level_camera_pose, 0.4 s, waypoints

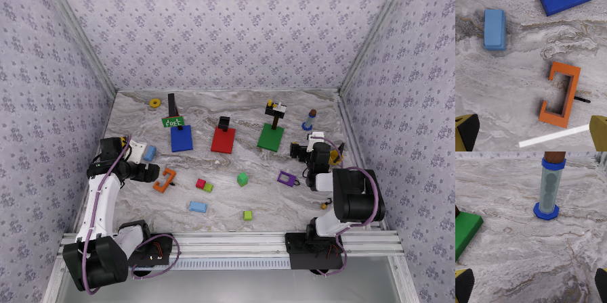R 328 886 549, 9 45 89, 100 -4 -8, 93. L -315 829 410, 15 87 47, 97 -5 -23, 85. Camera 957, -1 86 50, 100 1 0
R582722387509545589600496492093 L421707353515587547597495477085

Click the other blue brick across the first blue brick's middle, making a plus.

L427707334517590540597492477086
